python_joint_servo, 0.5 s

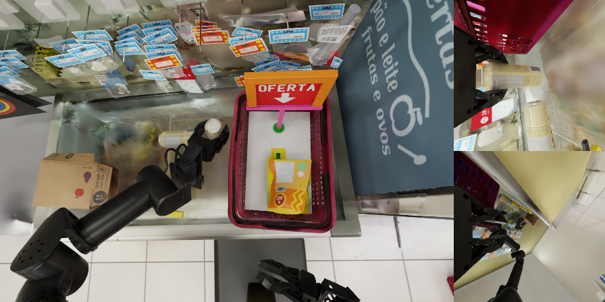R joints 15 -47 66 -92 111 34 -46, 110 -10 116, 38 92 11, -57 14 81, 34. L joints -51 45 -79 -93 -104 -13 -31, 580 128 113, 77 -25 -59, 31 95 0, 64. Camera 296 -6 882, 24 12 -96, -1 -99 -13
right.servo_j([0.268, -0.823, 1.152, -1.609, 1.940, 0.598, -0.794])
right.gripper.move(0.034)
left.servo_j([-0.892, 0.794, -1.373, -1.632, -1.812, -0.231, -0.547])
left.gripper.move(0.064)

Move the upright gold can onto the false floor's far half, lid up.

right.gripper.move(0.035)
left.servo_j([-1.067, 1.011, -1.268, -1.973, -1.554, -0.487, -0.656])
left.gripper.move(0.023)
